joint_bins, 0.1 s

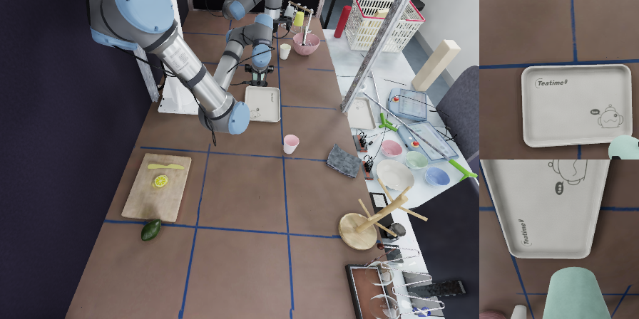R joints 40 -36 99 -245 231 -1, 438 -40 255, 1 69 -72, -100 2 0, 73. L joints -44 -145 -103 -64 -121 -57, 483 65 302, 0 -7 -100, -4 -100 7, 88. Camera 380 -1115 1004, -1 56 -83, 100 5 2

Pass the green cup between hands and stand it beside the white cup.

128 128 128 128 128 128 92 130 126 127 129 129 125 255
